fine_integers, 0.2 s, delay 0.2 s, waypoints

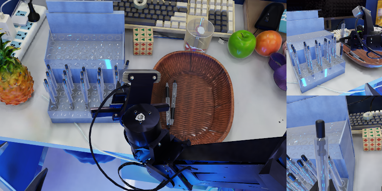R 402 9 146, 94 27 -21, 21 -94 -26, 9. L 216 185 185, 83 -55 -2, -55 -83 -1, 88. Camera -3 -1 724, 55 -5 -83, -4 -100 4
40188,933,14610,-22033,-97,-17197,894,21579,18531,18539,19063,-5820,18755,8780

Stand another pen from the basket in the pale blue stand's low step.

40611,1517,14810,-21653,-2623,-20184,0,21578,18528,18561,19058,-5829,18767,8780
